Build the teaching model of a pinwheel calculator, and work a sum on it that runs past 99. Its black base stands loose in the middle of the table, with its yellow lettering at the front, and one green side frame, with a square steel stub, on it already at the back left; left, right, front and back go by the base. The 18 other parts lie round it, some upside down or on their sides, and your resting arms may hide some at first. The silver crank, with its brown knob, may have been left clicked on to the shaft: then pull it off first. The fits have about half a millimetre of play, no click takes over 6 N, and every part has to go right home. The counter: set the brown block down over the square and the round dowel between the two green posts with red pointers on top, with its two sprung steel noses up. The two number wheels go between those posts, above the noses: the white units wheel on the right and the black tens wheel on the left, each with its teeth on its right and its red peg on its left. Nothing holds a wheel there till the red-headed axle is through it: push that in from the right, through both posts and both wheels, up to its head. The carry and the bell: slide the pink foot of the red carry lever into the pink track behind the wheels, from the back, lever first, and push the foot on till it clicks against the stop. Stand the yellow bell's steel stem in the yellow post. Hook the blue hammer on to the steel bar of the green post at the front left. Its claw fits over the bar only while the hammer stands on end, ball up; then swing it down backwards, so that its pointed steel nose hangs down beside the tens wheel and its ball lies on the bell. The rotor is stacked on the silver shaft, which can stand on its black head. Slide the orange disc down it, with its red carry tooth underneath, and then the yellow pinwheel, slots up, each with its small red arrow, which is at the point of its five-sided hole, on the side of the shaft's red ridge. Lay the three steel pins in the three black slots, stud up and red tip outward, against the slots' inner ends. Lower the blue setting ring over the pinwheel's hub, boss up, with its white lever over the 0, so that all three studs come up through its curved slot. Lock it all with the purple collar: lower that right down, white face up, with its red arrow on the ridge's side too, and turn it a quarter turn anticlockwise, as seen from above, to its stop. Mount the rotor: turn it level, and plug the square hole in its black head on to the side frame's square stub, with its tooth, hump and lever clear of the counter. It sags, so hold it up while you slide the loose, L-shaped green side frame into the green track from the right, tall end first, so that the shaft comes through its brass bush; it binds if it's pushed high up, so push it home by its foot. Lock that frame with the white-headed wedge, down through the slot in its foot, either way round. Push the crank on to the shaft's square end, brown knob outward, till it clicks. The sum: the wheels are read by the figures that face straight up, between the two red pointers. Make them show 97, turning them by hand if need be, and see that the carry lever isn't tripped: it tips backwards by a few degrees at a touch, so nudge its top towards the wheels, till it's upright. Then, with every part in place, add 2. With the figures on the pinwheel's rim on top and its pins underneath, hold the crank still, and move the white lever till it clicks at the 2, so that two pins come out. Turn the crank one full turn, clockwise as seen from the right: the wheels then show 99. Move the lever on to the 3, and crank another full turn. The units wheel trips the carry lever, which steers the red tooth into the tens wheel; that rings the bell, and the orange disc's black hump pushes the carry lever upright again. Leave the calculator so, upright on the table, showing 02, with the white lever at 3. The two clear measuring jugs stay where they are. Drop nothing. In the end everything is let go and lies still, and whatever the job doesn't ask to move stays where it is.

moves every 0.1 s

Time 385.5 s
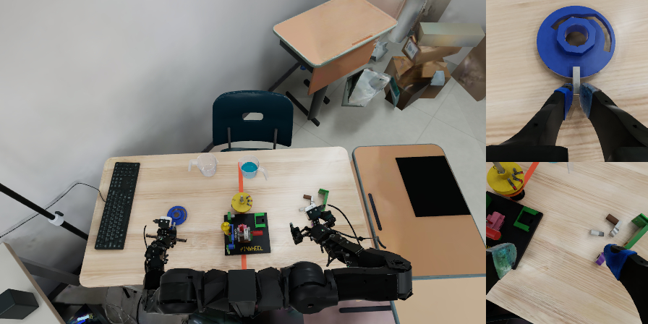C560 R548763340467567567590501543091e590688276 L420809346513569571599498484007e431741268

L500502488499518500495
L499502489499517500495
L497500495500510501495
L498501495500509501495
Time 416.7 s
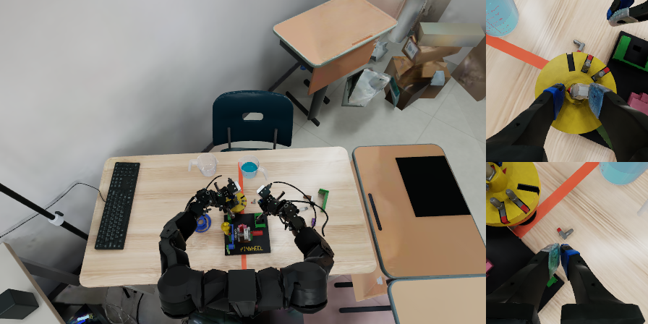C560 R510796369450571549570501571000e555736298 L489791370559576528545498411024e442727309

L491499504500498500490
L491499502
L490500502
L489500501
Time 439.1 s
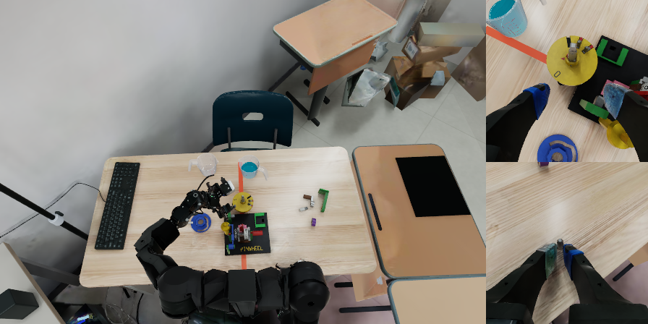C560 R555807311548549573583502444006e537738241 L485774362558575531548499412055e426724301

R499503501e509502504
R500502501
hold
hold
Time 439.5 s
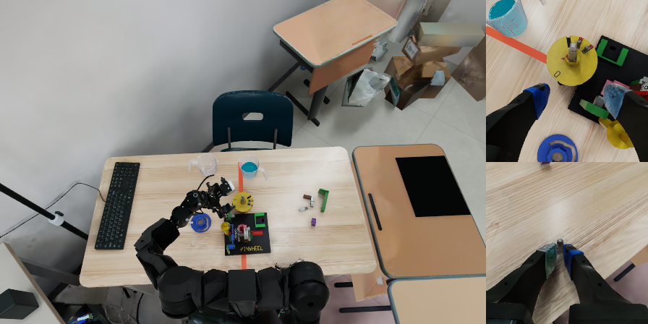C560 R555808311547548574584502445006e539738242 L485774362558575531548499412055e426724301

hold
hold
R500501500
R500502500
hold
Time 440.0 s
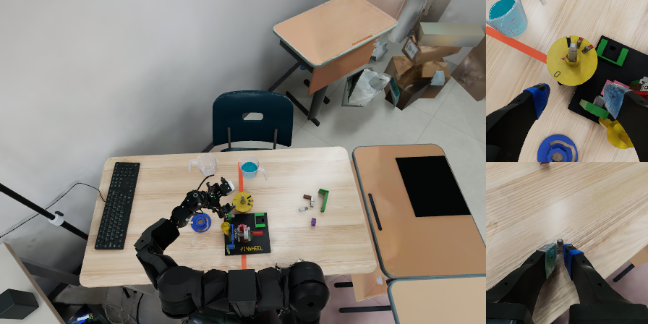C560 R555808311548548574584501445006e539738242 L485774362558575531548499412055e426724301

hold
hold
hold
R500500500501500500515
R500500500501500500515
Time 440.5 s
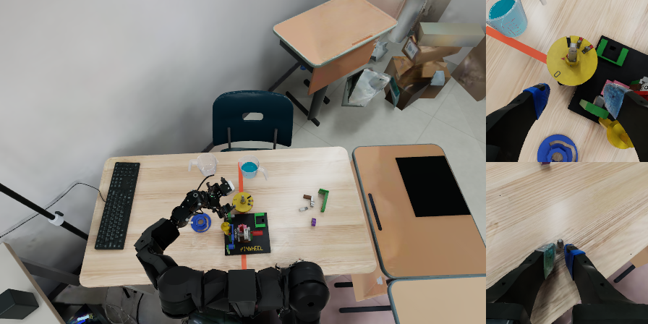C560 R555808311547548574584502445014e539738242 L485774362558575531548499412055e426724301

R500500500500500500510
hold
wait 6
R494494491
R488489481
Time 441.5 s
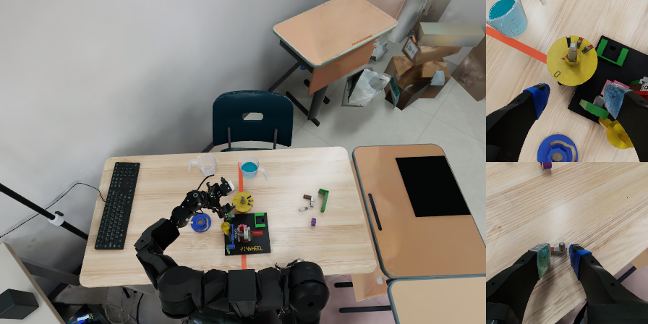C560 R555807312547547575584502445019e539738242 L485774362558575531548499412055e426724301

R490481482
R494475491
R489475514506493499500e512494495
R482482528510486497500e513504507
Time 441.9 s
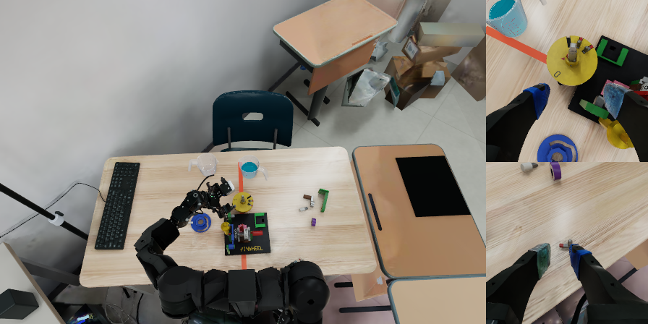C560 R550799308545545577585503448019e540733235 L485774362558575531548499412055e426724301

R476485532511482495500
R471483535513481495500
R465481534515478495500
R461479533516476494500
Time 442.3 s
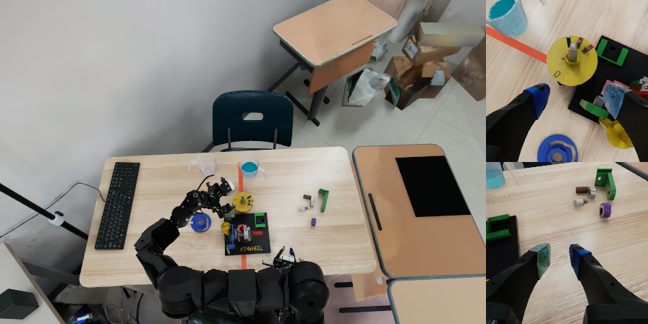C560 R536790324521524595597503478019e544737242 L485774362558575531548499412055e426724301

R458478528516474494500
R456478525517473494500
R455479518517473493500
R455480513516472492500
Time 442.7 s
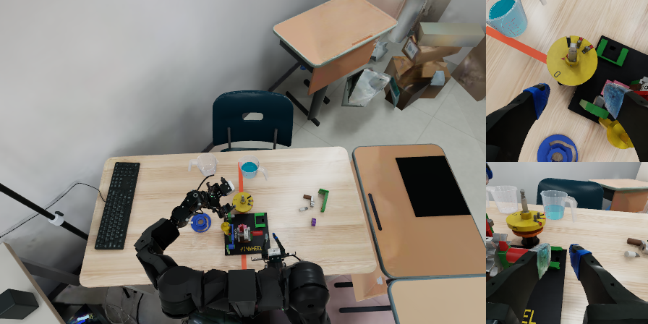C560 R517780333484499599598494516019e548741251 L485774362558575531548499412055e426724301

R456484505515471492500
R459487501515472491500
R462492495513472491500
R465494491512471490500
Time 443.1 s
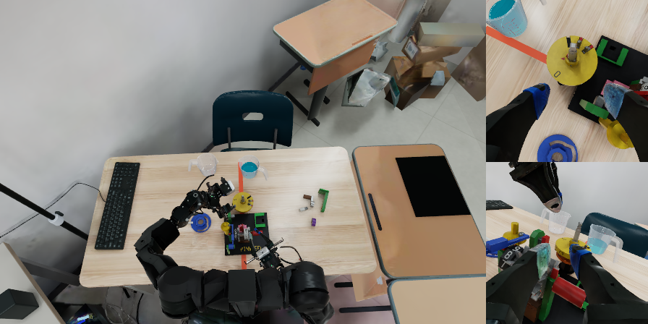C560 R502775333449485585585479547019e551743260 L485774362558575531548499412055e426724301

R471500486512471489500
R475503483511471489500
R483511481509471487500
R488513480509472486500
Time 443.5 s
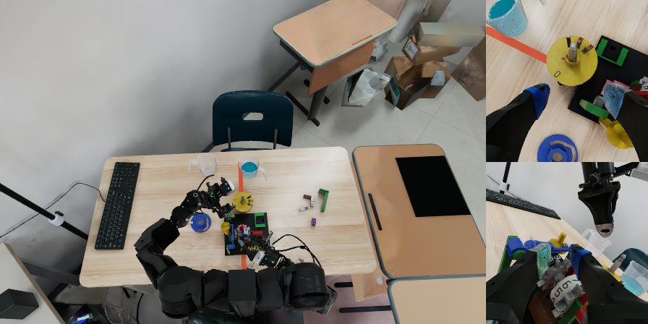C560 R491776326417485553554457573019e556743270 L485774362558575531548499412055e426724301

R497519479507472484500
R503521478506472484500
R514525480505473482500
R521527482503474480500
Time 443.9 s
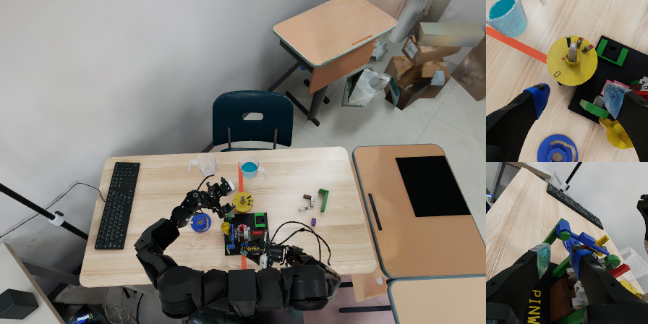C560 R492785315401506510504442581019e560740281 L485774362558575531548499412055e426724301

R532529485502475478500
R539528488501476477500
R548526493499479476500
R553523496498481475500
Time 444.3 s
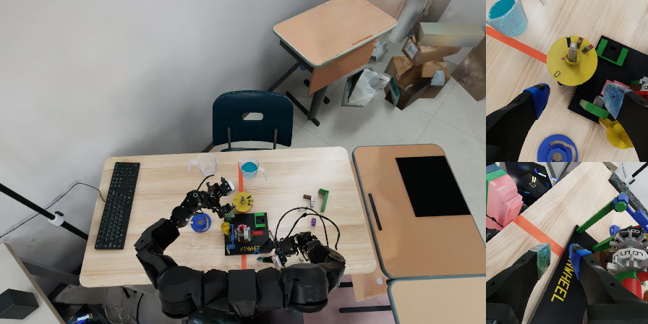C560 R509796310410538477458448574019e565734290 L485774362558575531548499412055e426724301

R557519500498484475500
R557514502498487476500
R557509504497490477500
R556505505496492478500
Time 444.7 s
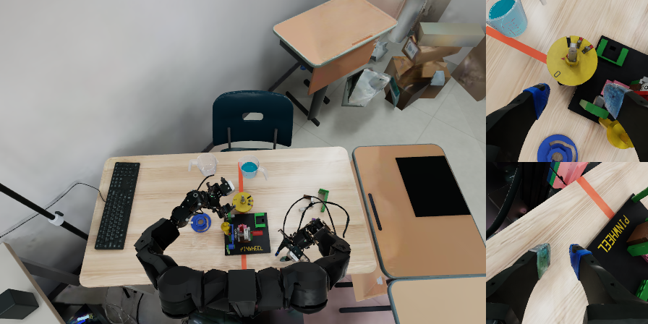C560 R531801310434563459431469565019e568728296 L485774362558575531548499412055e426724301

R553501507497494480500
R551499507497495481500e504492505
R550495506496496481500e504493504
R548492508497499482500
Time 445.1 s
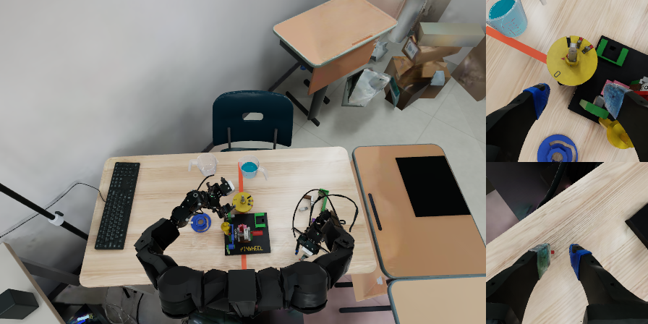C560 R552801312457576451420493560019e570725299 L485774362558575531548499412055e426724301

R527502501499500488500
R508514491499500494500
R499512489
R499505494
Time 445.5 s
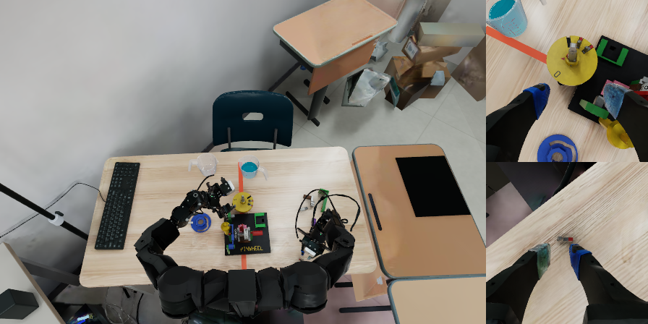C560 R557803311463579450420501560019e570725299 L485774362558575531548499412055e426724301

hold
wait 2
R499504498500500500495
R498506497500500500495
R497507495
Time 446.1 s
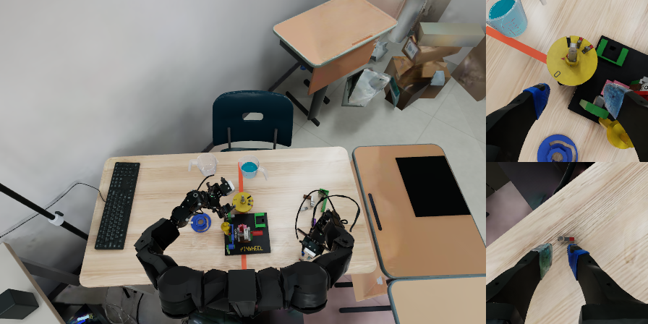C560 R557804310464579451420501560015e569725299 L485774362558575531548499412055e426724301

R496507494
R497505496
R497505496
R497506496
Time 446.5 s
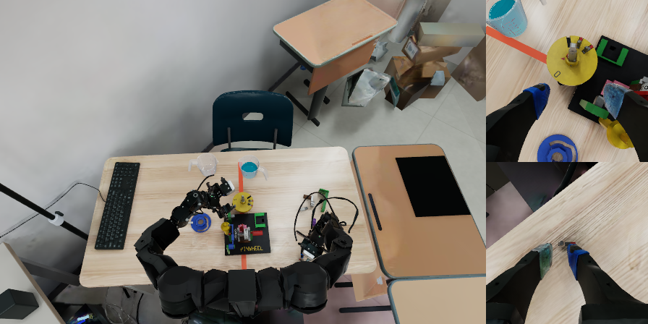C560 R556806309464579450420501560015e568726299 L485774362558575531548499412055e426724301

R497505496
R498502498
hold
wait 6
R499502500
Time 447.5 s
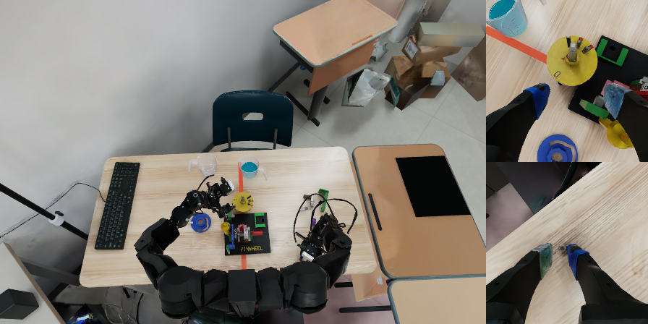C560 R556807308464579450420501560015e568727298 L485774362558575531548499412055e426724301

R499503499
R499504499
R500503500
hold
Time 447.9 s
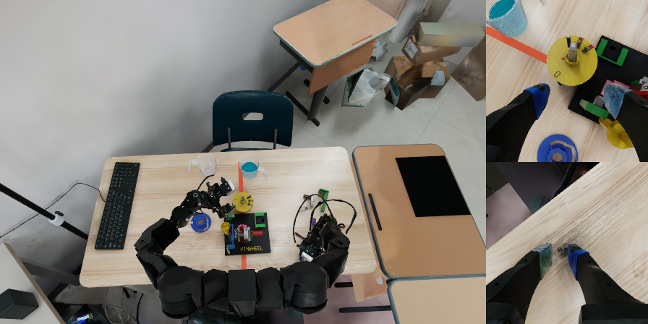C560 R555808308464579450420501560015e567728299 L485774362558575531548499412055e426724301

hold
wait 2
R500500500
R500501500
R500501500500500500485
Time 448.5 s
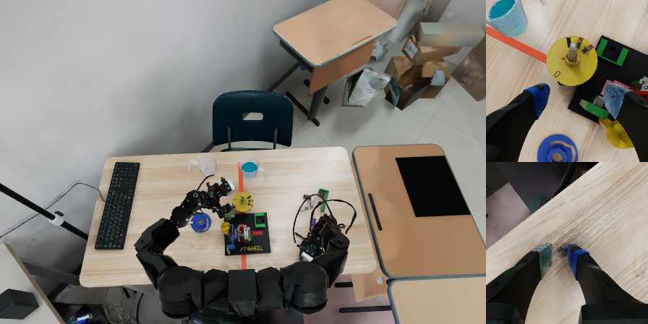C560 R555808308464579450420501560015e566728299 L485774362558575531548499412055e426724301

R500500500500500500485
R500500500500500500494
R500500500500500500494
R501500500500500500494
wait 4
R499491502501502502494 L485504510504496494500
R497481504503504503494 L470509520508493488500
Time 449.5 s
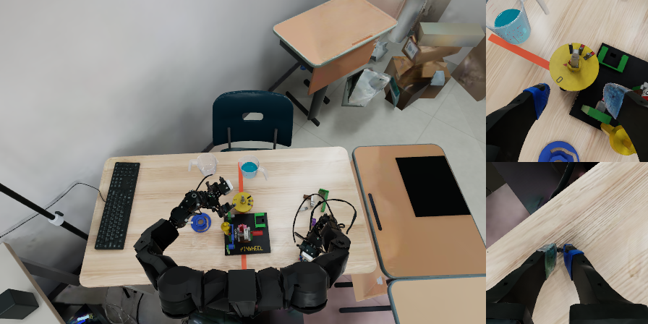C560 R554808308462578451420500560007e567727299 L485773364562571533548499412055e426724301

R494480509505509506494 L455516525508489487500
R491483511507513509494 L454516524507488487500
R488484518508517511494 L472511514504493493500
R487481523507519511494 L490506504500497499500
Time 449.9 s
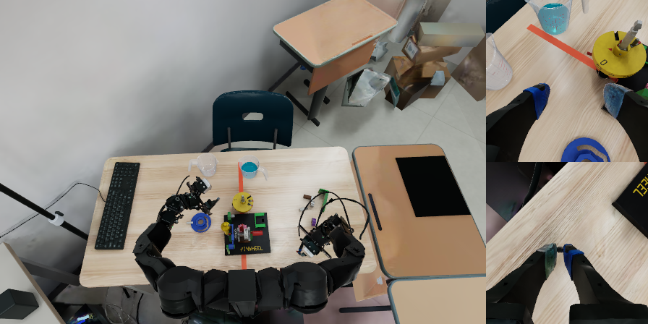C560 R550799315443576470436482575007e575723292 L468779373565558549560500420055e425726298

R483480532510522511494 L504499500
R479478537513524511494 L504499500e499495504
R477478540513525509494 L502499501e498494504
R475479543511525509494
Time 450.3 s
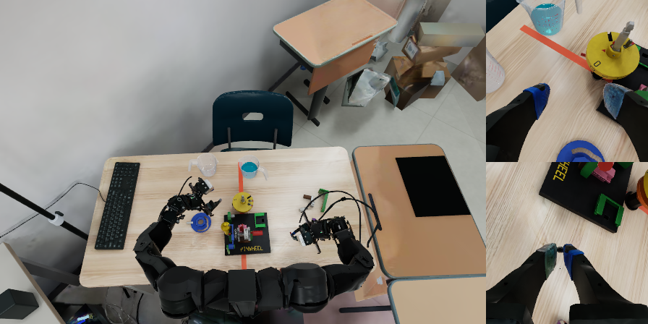C560 R542791332428569507471460587007e578722286 L470779371567558547558498419055e425725299

R473481544508526507494 L499498502
R474483544505527505494 L500498501
R468483543502527505494
R468485543499528505494
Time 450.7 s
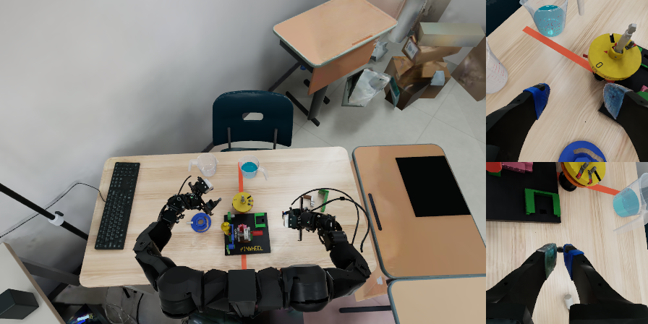C560 R532785352435564542511453588007e575727283 L469779372567557548559499419055e425725299

R468486542494528504494
R468488540490528504494e474517517
R470489534488525505494e475511523
R474490532487522504495
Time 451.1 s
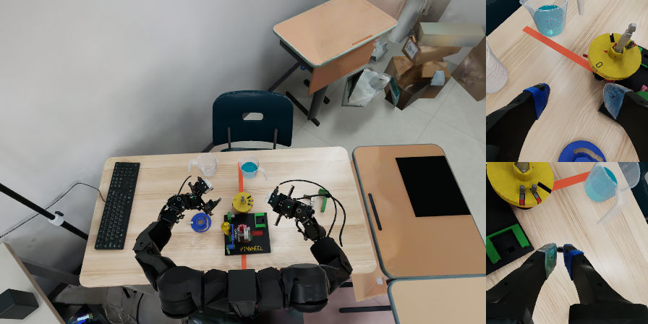C560 R521782367452569554548469582006e565734289 L469779372567557548559499419055e425725299

R477494524487519505495
R482495520488517505495
R487498515489515505495
R487498514490515506495e483498516
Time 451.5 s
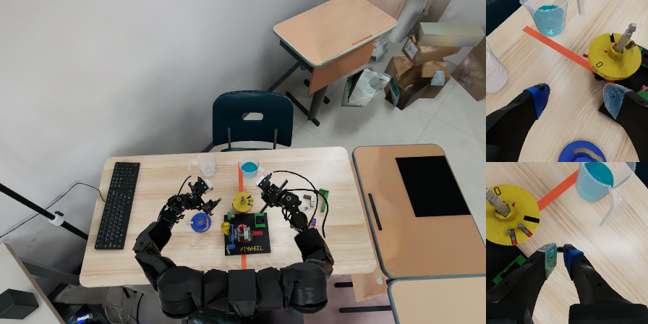C560 R514780374460575553569487571006e554737296 L469779372567557548559499419055e425725299

R487499512490514506495e484497515
R487500510490513506495
R481505505492509505495
R480508503496505503495
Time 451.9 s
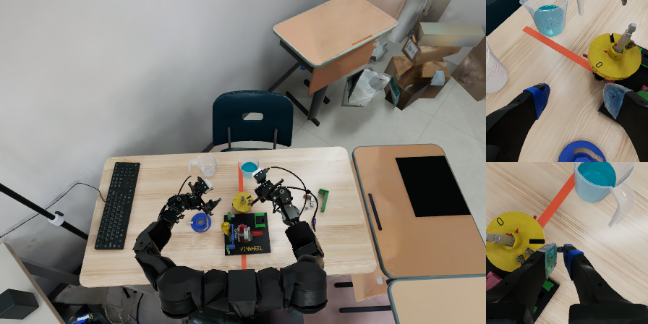C560 R508782378462578550580501560006e547737301 L469779372567557548559499419055e425725299

R479513495498502502495
R481516491
R487510493
R495507495
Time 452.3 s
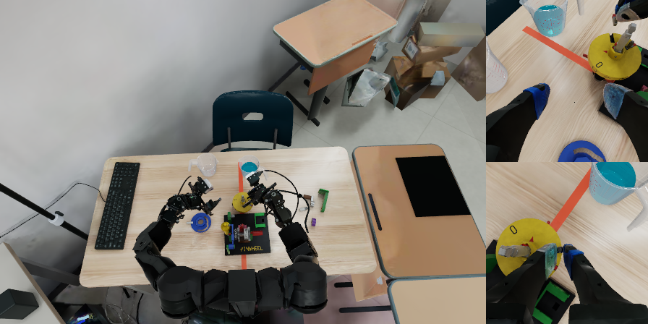C560 R502785376462578550581502559006e543738301 L469779372567557548559499419055e425725299

hold
hold
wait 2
R498502499497499500494
R497504498493499500494
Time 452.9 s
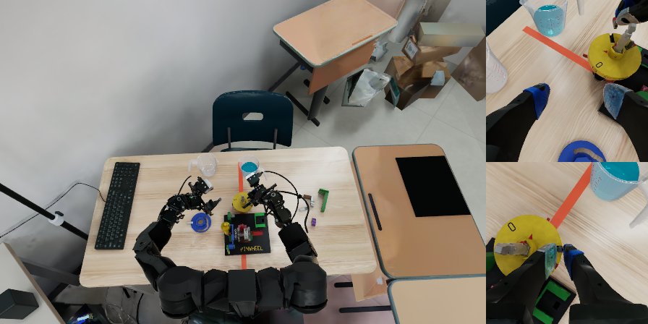C560 R502787375462580547581504559006e543738301 L469779372567557548559499419055e425725299

R496505498491499500494
R495503500492499501494
R496505498495499501494
R497506497
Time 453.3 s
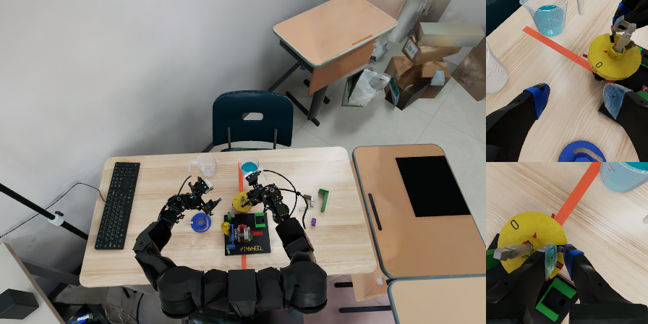C560 R501789375462583540581509559006e540736304 L469779372567557548559499419055e425725299

R497504498
R497501499
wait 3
R499500500
R498502500
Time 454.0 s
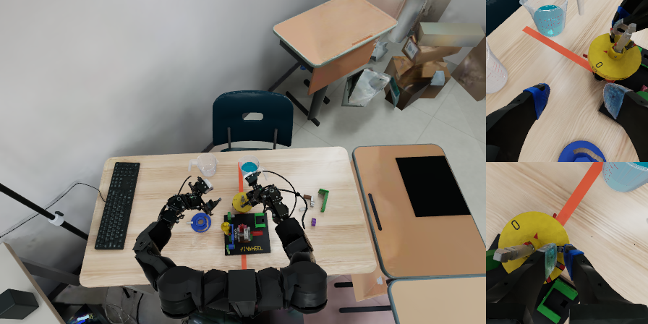C560 R500790375461583539581510558006e540736304 L469779372567557548559499419055e425725299

R498503499
R499502499
R499501500
R498501500
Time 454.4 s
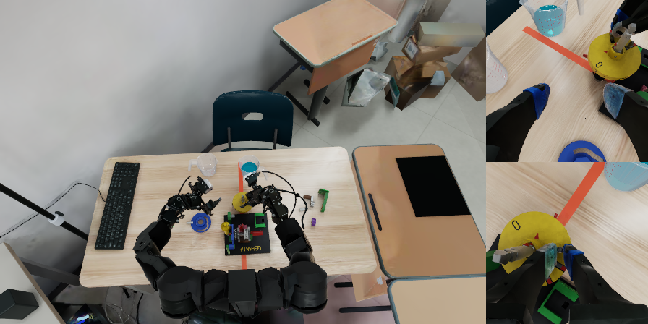C560 R499791374461583539581511558006e540736304 L469779372567557548559499419055e425725299

R498501500
R498501500
Re504497504
Re505497503
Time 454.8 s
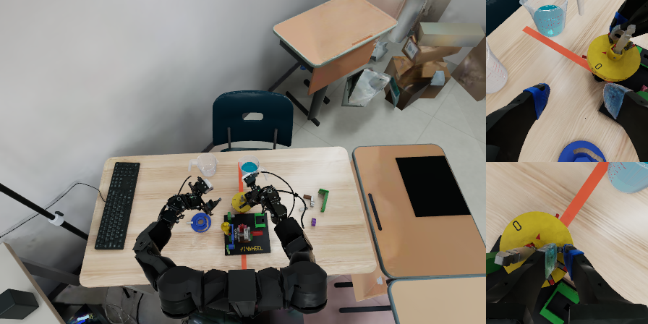C560 R498791374460583539580510559006e540736305 L469779372567557548559499419055e425725299

hold
R503500501
R503500501
R502500500
hold
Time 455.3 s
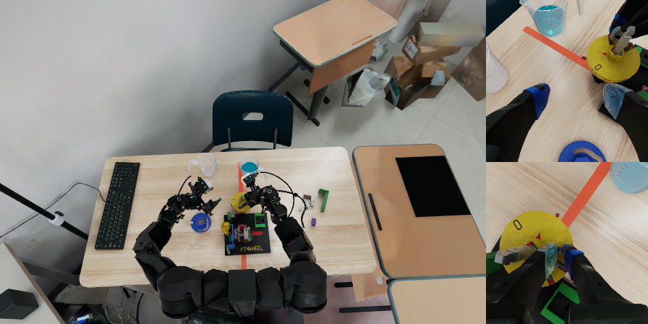C560 R498791374460583539580510559006e540735305 L469779372567557548559499419055e425725299

hold
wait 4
R499499499
hold
hold
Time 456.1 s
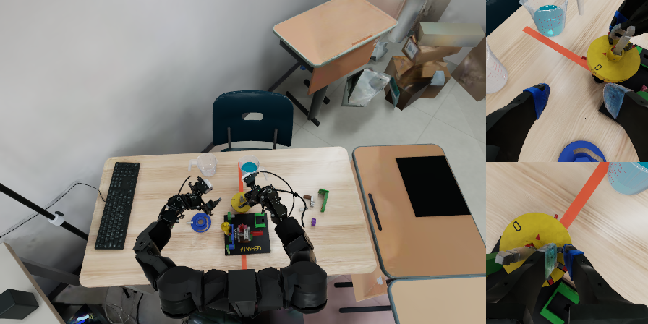C560 R498790374460583540580510559006e540735305 L469779372567557548559499419055e425725299

R499500500500499500514
hold
hold
R499500499499500500492
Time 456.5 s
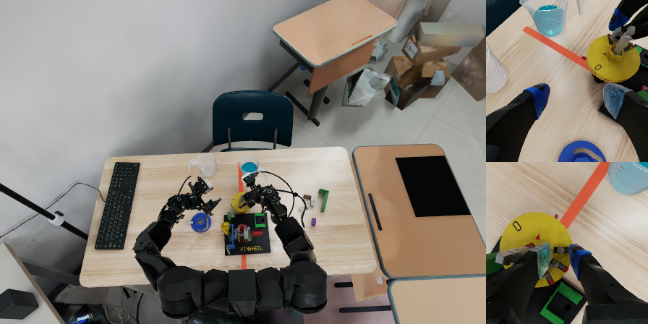C560 R498790374460583540580510559017e540735305 L469779372567557548559499419055e425725299

R500500499499500500491
R500500500500500500495
hold
hold
R499500499498500502500
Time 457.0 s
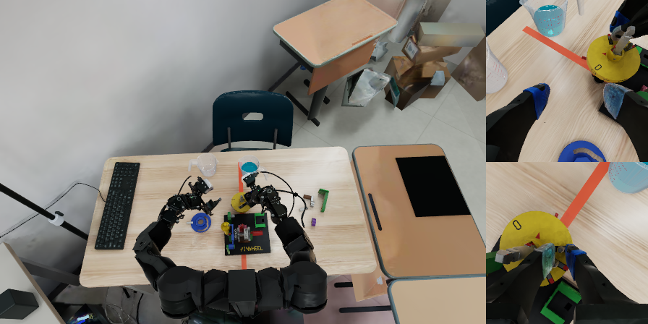C560 R498791374460583539580511559011e540735305 L469779372567557548559499419055e425725299

R499500499496500505500
R499500500496500504500
R499500500497500503500
R499500499498500502500
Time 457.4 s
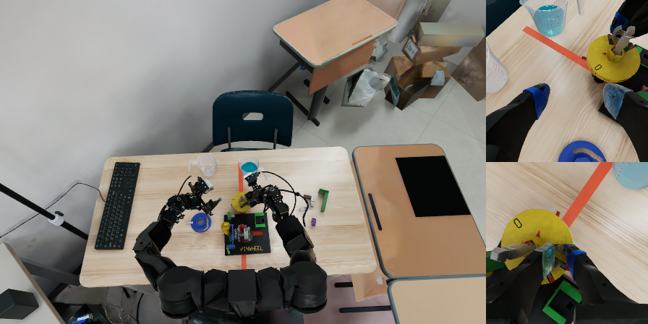C560 R498791374457583535579516559011e540735306 L469779372567557548559499419055e425725299

R498500498
R497499499
R498500499
R498500500
R498499500
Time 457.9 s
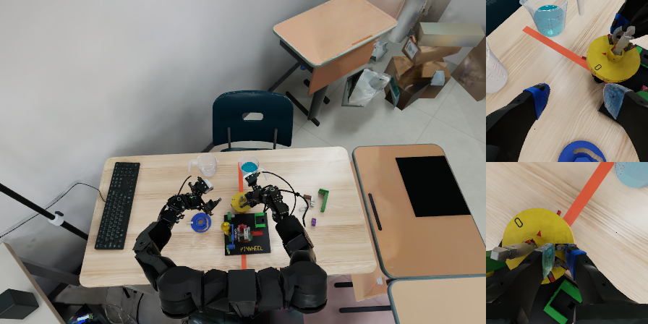C560 R498791373457583535579517559011e540735306 L469779372567557548559499419055e425725299

hold
hold
hold
R501494498
R504489497
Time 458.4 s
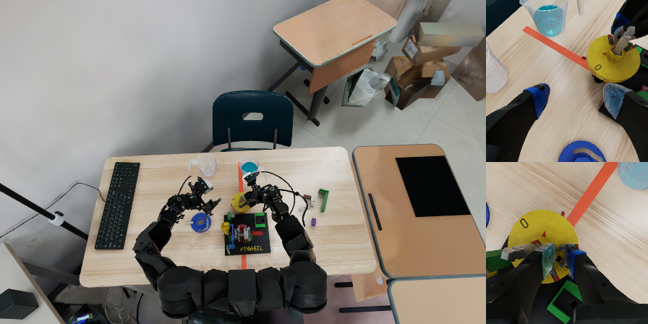C560 R497789373455583534578518560011e540735306 L469779372567557548559499419055e425725299

R505485499
R511490498501501498500
R511495503504501499500
R511499508506500500500
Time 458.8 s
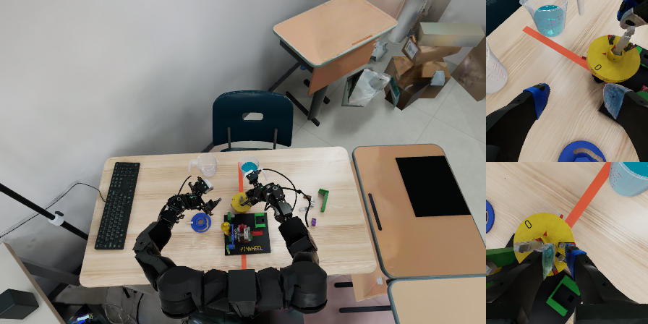C560 R499784374455581537578516560011e543735304 L469779372567557548559499419055e425725299

R514505509508500500489
R514509509509500499489
R514513506509500499500
R512513505508500499500
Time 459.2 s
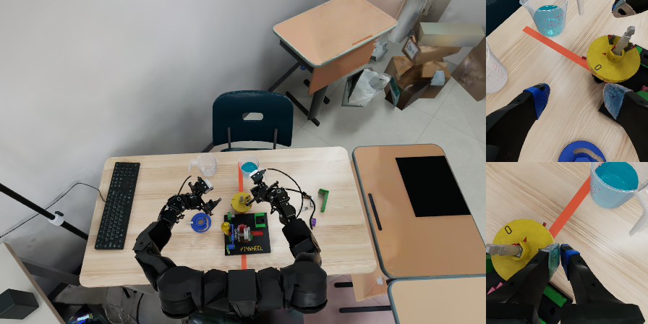C560 R503786378454575549578508561000e545736303 L469779372567557548559499419055e425725299

R508515501506500499500
R504514499505500499500
R503513497503500499500
R503509498
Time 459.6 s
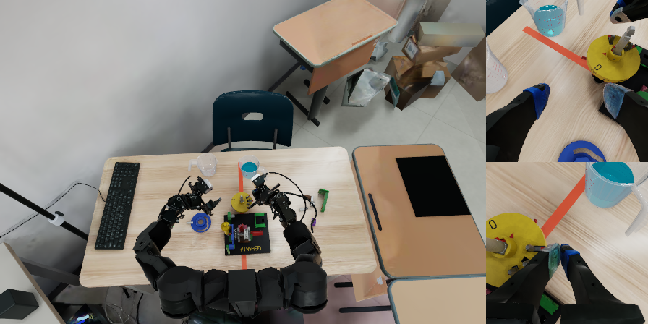C560 R505790379455571553578504562000e546737302 L469779372567557548559499419055e425725299

R502508499501500499500
R501508498
R499509497502500499500
R498509497
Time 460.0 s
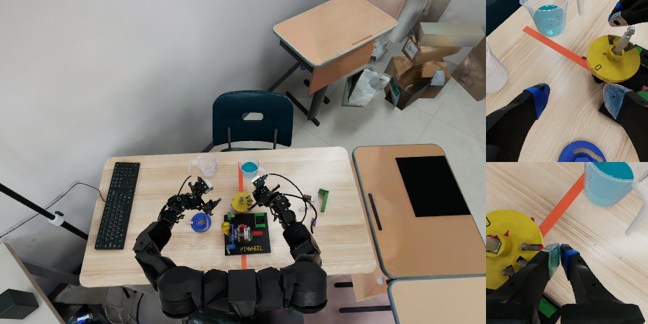C560 R505792379455570555578502562000e545737302 L469779372567557548559499419055e425725299

R500508497
R502504498
R501502500
R501502500
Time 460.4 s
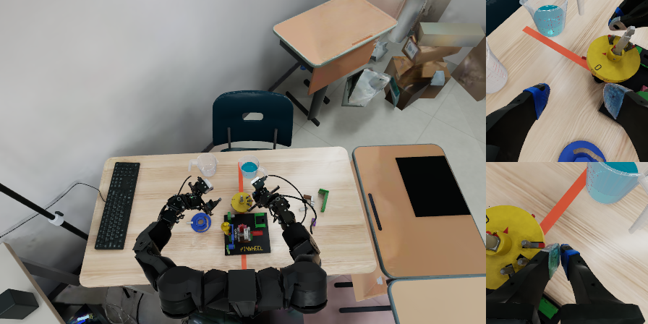C560 R505794378455570555578502562000e545737302 L469779372567557548559499419055e425725299

hold
hold
hold
R505500496500497500500
R508500493500494500500
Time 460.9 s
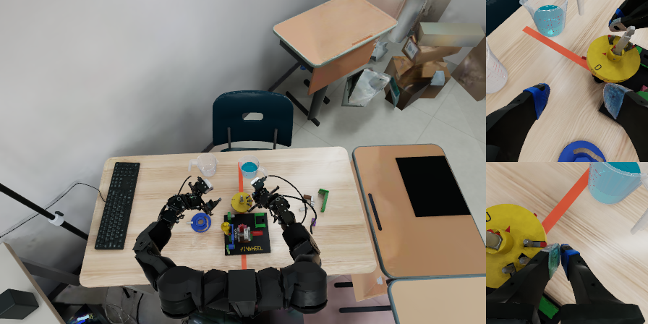C560 R505794377453570554577502564000e545737301 L469779372567557548559499419055e425725299

R507501494500495500500
R506501494500496500500
R503501492500495500500
R505502492500495500500
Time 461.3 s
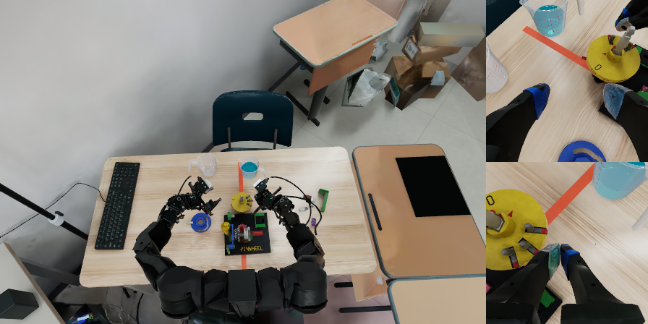C560 R507794375450570551573502569000e548737300 L469779372567557548559499419055e425725299

R503501492500495500500
R502501492500495500500
R501501491500495500500
R501502493500496499500
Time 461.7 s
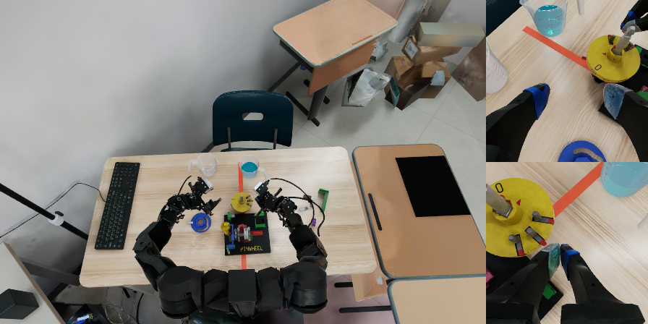C560 R507794372447570548569502573000e550737299 L469779372567557548559499419055e425725299

R501501496
hold
hold
hold
hold
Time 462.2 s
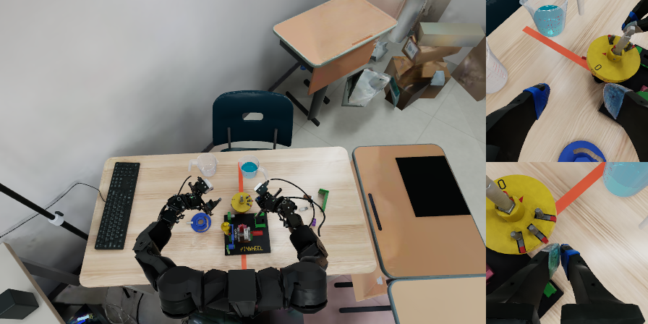C560 R507794371447570547567501574000e551737299 L469779372567557548559499419055e425725299

hold
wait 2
R498500499
R497501499
R496501499
